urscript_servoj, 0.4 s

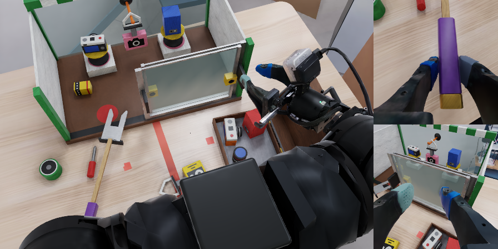R joints -44 40 18 125 38 12 -3, 268 -175 280, 90 39 -21, 40 -92 -1, 33. L joints 38 -51 21 86 -29 -5 -24, 162 212 59, 73 -39 -57, -47 -88 -1, 20. Camera -51 66 787, 45 -16 -88, -34 -94 0
servoj([-0.7709, 0.6978, 0.3112, 2.1804, 0.6719, 0.2052, -0.0574]) # right
rq_move(164) # right
servoj([0.6692, -0.8873, 0.3629, 1.4964, -0.5070, -0.0839, -0.4180]) # left
rq_move(200) # left

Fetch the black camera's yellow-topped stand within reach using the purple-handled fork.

rq_move(162) # right
servoj([0.5695, -0.7234, 0.3844, 1.6583, -0.5081, 0.1217, -0.1587]) # left
rq_move(235) # left
